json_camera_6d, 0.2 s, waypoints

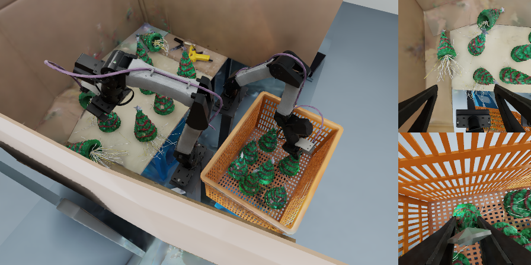R 475 108 1189, 44 78 44, -69 60 -39, 33. L -309 -87 844, -39 30 87, 45 -76 47, 90. Camera 968, 0 -53 -85
{"right": {"position": [0.475, 0.108, 1.189], "rotation": [0.574, 0.136, -0.808, -0.694, 0.605, -0.391], "gripper": 0.033}, "left": {"position": [-0.309, -0.087, 0.844], "rotation": [-0.803, -0.574, -0.162, 0.448, -0.760, 0.470], "gripper": 0.090}}

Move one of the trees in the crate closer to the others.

{"right": {"position": [0.468, 0.118, 1.150], "rotation": [0.419, 0.196, -0.887, -0.838, 0.459, -0.294], "gripper": 0.000}, "left": {"position": [-0.309, -0.087, 0.844], "rotation": [-0.803, -0.574, -0.162, 0.449, -0.760, 0.470], "gripper": 0.090}}
